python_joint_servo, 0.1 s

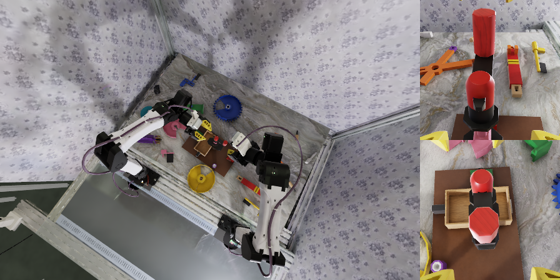R joints 21 98 107 -71 -38 -51, 325 -70 283, 12 70 -71, 99 -16 1, 40. L joints -14 97 76 -35 74 54, 326 65 241, -6 -97 -24, -100 5 3, 42. Camera 168 -44 942, 20 11 -97, 50 -87 0
right.servo_j([0.360, 1.714, 1.859, -1.244, -0.656, -0.898])
right.gripper.move(0.040)
left.servo_j([-0.251, 1.700, 1.328, -0.616, 1.288, 0.945])
left.gripper.move(0.042)

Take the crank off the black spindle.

right.servo_j([0.365, 1.754, 1.850, -1.245, -0.710, -0.985])
left.servo_j([-0.308, 1.679, 1.278, -0.393, 1.222, 0.775])
